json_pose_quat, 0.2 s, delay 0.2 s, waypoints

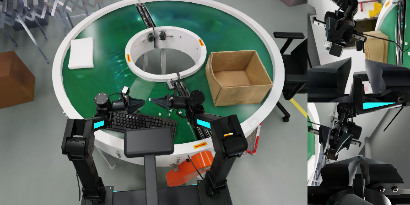R 337 -16 283, 11 99 11, -42 -6 91, 3. L 371 35 222, 11 -99 1, 10 0 -99, 24. Camera -143 -8 961, 57 -1 -82, -6 -100 -3
{"right": {"position": [0.337, -0.016, 0.283], "rotation": [0.196, -0.102, 0.658, 0.720], "gripper": 0.003}, "left": {"position": [0.371, 0.035, 0.222], "rotation": [0.075, -0.001, 0.705, -0.705], "gripper": 0.024}}

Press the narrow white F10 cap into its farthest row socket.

{"right": {"position": [0.353, -0.019, 0.253], "rotation": [-0.097, 0.151, 0.677, 0.714], "gripper": 0.000}, "left": {"position": [0.370, 0.021, 0.221], "rotation": [0.074, 0.068, 0.705, -0.702]}}
